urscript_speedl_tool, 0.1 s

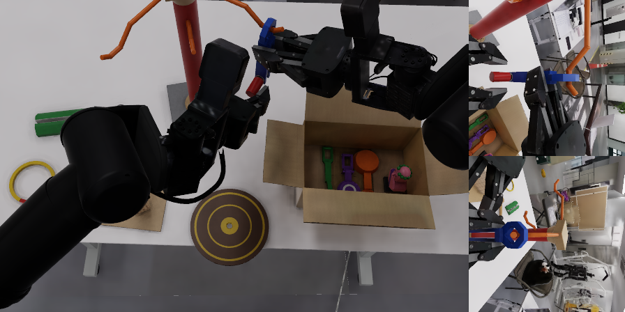R 49 556 423, -84 29 46, 48 0 88, 19. L 23 608 382, 41 51 76, 88 0 -48, 37. Camera 861, 0 91 40, 100 0 0

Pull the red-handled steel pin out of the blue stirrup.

speedl(in_tool([0.000, 0.000, 0.000, 0.00, 0.00, 0.00]), a=5) # right
rq_move(255) # right
speedl(in_tool([0.002, -0.003, 0.060, 0.00, 0.00, 0.00]), a=5) # left
rq_move(180) # left
